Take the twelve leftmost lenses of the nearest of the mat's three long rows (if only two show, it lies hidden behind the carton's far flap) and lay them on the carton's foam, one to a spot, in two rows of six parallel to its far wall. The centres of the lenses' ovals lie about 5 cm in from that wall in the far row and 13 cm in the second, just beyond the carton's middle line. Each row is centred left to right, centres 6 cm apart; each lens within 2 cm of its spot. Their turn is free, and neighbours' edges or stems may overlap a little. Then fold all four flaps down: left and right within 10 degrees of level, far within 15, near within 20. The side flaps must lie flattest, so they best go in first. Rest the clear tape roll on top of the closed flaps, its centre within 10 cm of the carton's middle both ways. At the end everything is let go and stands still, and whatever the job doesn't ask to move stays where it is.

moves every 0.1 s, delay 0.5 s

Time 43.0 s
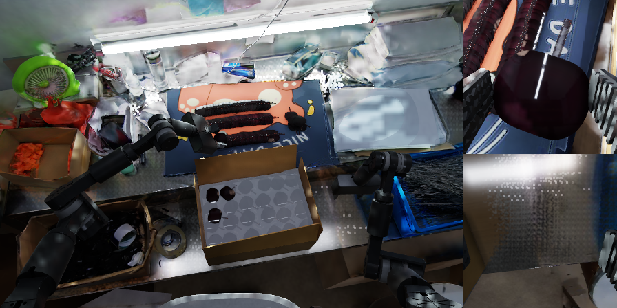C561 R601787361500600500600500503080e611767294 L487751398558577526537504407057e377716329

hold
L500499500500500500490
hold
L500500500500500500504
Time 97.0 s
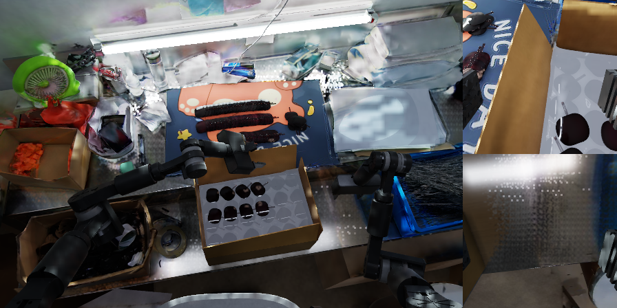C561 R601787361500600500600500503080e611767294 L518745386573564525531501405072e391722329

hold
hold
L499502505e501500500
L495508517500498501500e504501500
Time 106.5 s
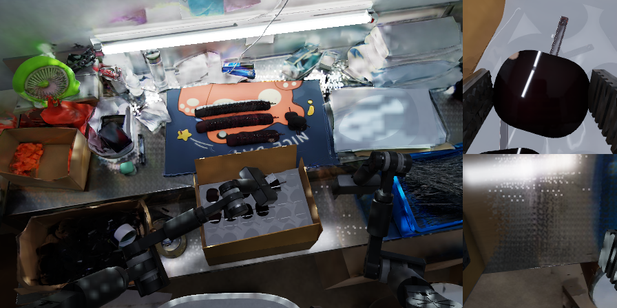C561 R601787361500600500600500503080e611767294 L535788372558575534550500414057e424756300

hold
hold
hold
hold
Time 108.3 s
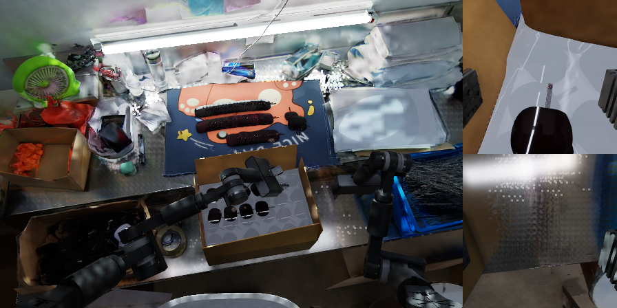C561 R601787361500600500600500503080e611767294 L543774377567569526535501406073e422741313

L504444523506503495500e496451518
L501452520506502496500e496459513
L500462515505502497500e498468509
L500477510503501499500e499480505
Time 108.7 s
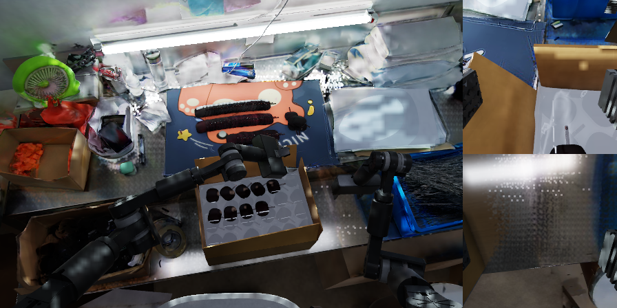C561 R601787361500600500600500503080e611767294 L548751385576562521521507403073e420722326

L500490505e500491502
L500498501
hold
hold
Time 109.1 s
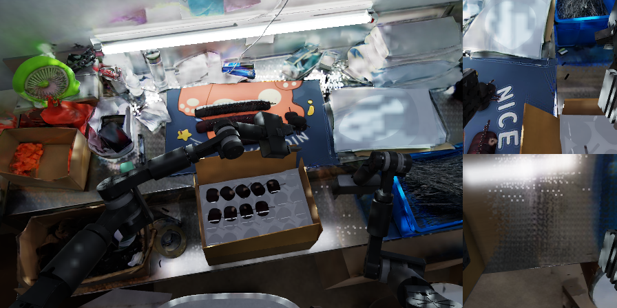C561 R601787361500600500600500503080e611767294 L549732393581555522518513402073e418706332

hold
L487512515498497501500e496506500
L452546548493490503500e485521499
L411590573487483506500e474537496
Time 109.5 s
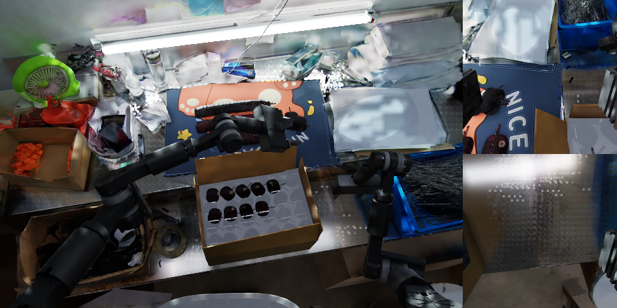C561 R601787361500600500600500503080e611767294 L549730394580555523518514403073e417704333

L435567548490488504500e481527497
L426578536489488505500e480528494
L407598534486487507500e476533492
L417589523487488506500e479529492
L466538506494495502500e490514496
L493508500
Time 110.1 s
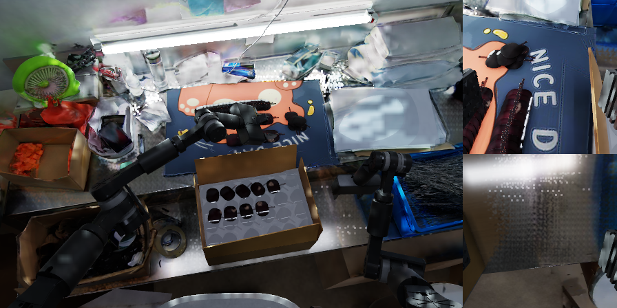C561 R601787361500600500600500503080e611767294 L524754414573563528533503406073e411712331

hold
hold
hold
hold
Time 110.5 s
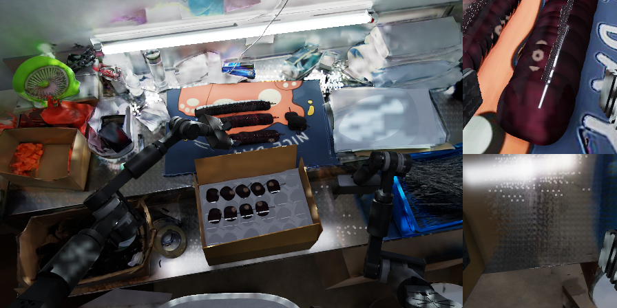C561 R601787361500600500600500503080e611767294 L496783422565571527545493411073e405721329

L500501500500500500495
L499503500500500500495
L499503500
L500503500
L500503500
L500502500
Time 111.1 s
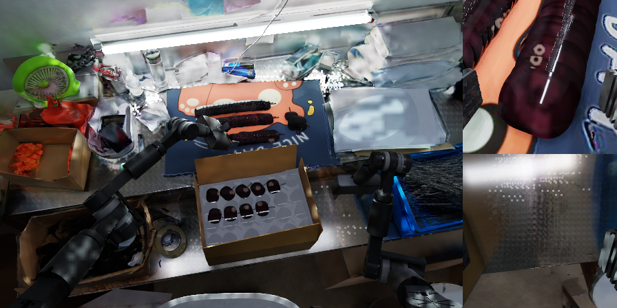C561 R601787361500600500600500503080e611767294 L496783422565571527545493411070e405722329

L499502500
L499503499
L499503499
L500503500
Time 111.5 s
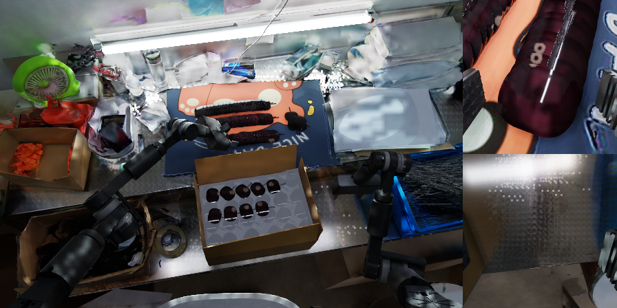C561 R601787361500600500600500503080e611767294 L496784422565571527545493411069e405722329

L500503500
L499503500
L500502500
hold
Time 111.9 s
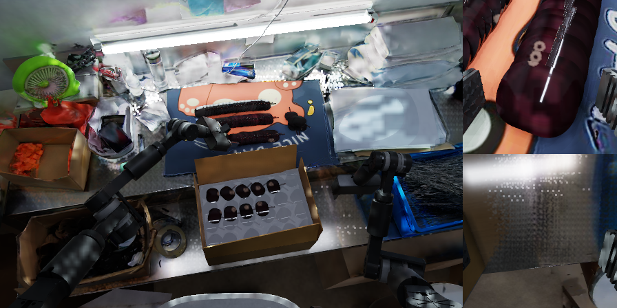C561 R601787361500600500600500503080e611767294 L496785422565571527545493411069e405722329

hold
hold
hold
L500502500
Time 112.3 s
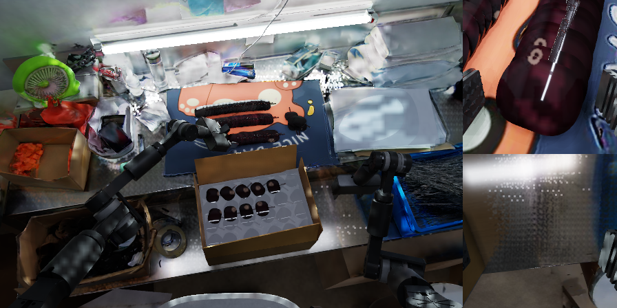C561 R601787361500600500600500503080e611767294 L495786422565571527545493411069e405722328

L500504500
L500504500
L500504500
L500503500
L500502500
L500502500
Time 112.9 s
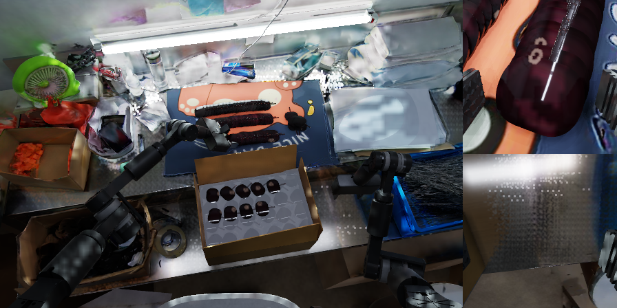C561 R601787361500600500600500503080e611767294 L495786422565571527545493411069e405722328

L500502500500500500493
L500501499500500500493
L500501499500500500485
L500501500500500500487
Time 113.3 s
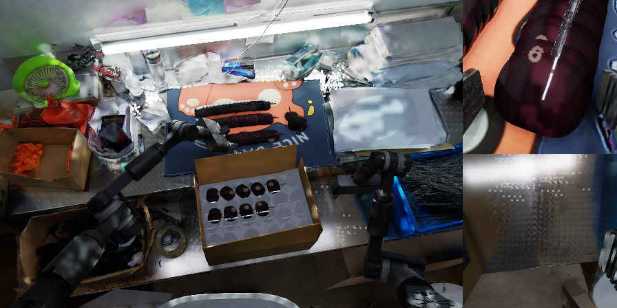C561 R601787361500600500600500503080e611767294 L495788422565571527545493411069e406723328

L499500500500500500493
L500500500500500500493
L500501500500500500493
L499494499
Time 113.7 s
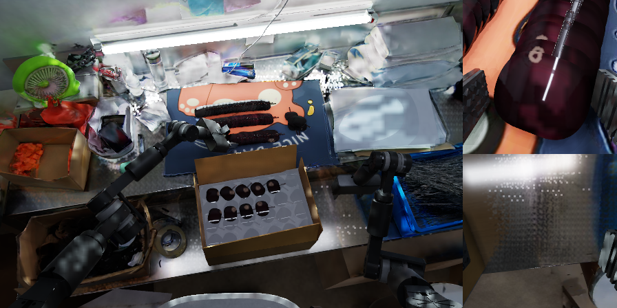C561 R601787361500600500600500503080e611767294 L496788422565571527545493411058e406723328

L498488499
L498492500
L499498501
hold
hold
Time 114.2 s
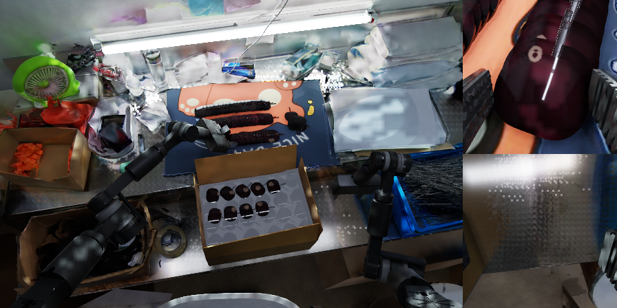C561 R601787361500600500600500503080e611767294 L496787422565571527545493411057e405723328

hold
hold
L508487499501501500490e499497501
L530454493505504500490e500488505
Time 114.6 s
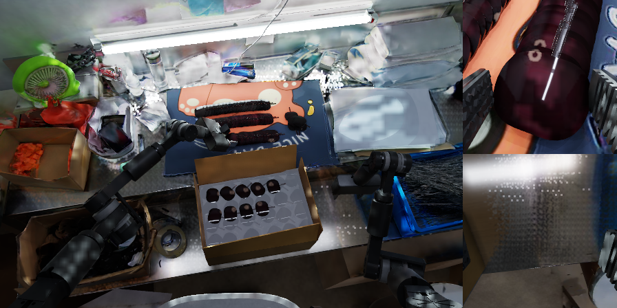C561 R601787361500600500600500503080e611767294 L495785422565571527545493411057e404722329

L554420479510507499490e501478509
L567403461512510499504e502470511
L565408445512511500500e505467511
L553426442510510501490e505471508
L533456457507507501490e504481505
L513483482503503500504e501492502
L502497496
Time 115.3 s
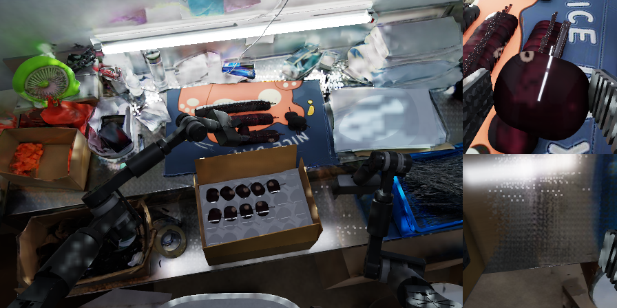C561 R601787361500600500600500503080e611767294 L515758414568567529538502407057e405715331

L500500500500500500490
hold
L500500500500500500504
L501506497e501506498
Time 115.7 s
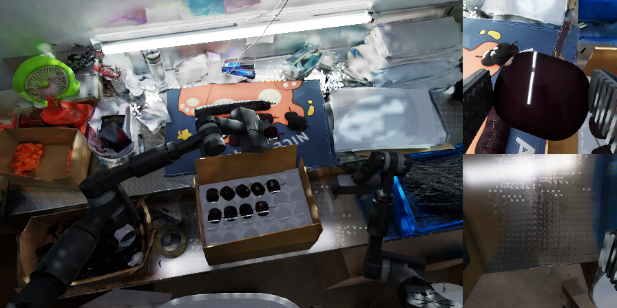C561 R601787361500600500600500503080e611767294 L530737397570565529529511405057e406707334

L505523486499501501490e505522493
L509545471497502503490e511541485
L513561458496502504504e516558476
L516567447495501503500e519569465
